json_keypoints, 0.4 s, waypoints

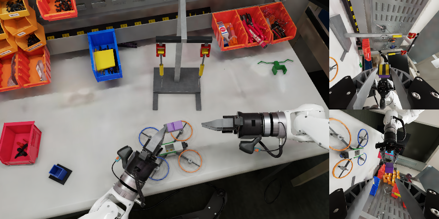R 390 -108 198, 28 95 -17, -25 24 94, 49. L 392 16 190, 65 -71 29, -24 16 96, 30. Camera 85 87 916, 46 -10 -88, -22 -98 0
{"right": {"points": [356.5, -221.8, 217.8, 398.7, -116.7, 165.3, 381.2, -100.0, 230.1]}, "left": {"points": [314.4, 100.5, 155.2, 386.1, 19.8, 213.2, 398.2, 11.7, 165.8]}}

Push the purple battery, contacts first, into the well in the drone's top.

{"right": {"points": [356.7, -221.9, 217.8, 399.2, -116.9, 164.8, 381.4, -99.9, 230.5]}, "left": {"points": [313.1, 83.5, 137.8, 389.9, 4.7, 186.7, 394.8, 0.3, 167.8]}}
